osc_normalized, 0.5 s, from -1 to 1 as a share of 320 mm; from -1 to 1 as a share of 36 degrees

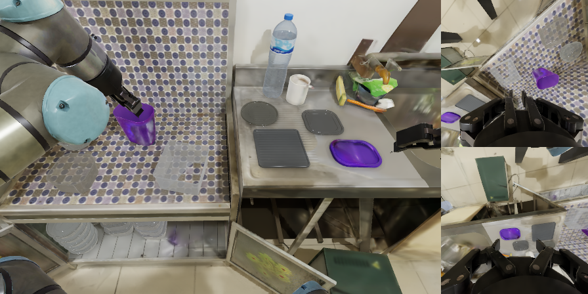R 383 -362 422, 48 2 -87, -1 100 2, 88. L 454 278 386, 41 -12 -90, 47 88 10, 24. Camera 3 -8 773, 67 9 -73, 15 -99 2

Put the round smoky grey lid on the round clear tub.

[0.000, 0.000, 0.000, 0.000, 0.000, 0.000, -1.00, 0.277, -0.314, -0.171, 0.243, 0.115, -0.884, 0.43]
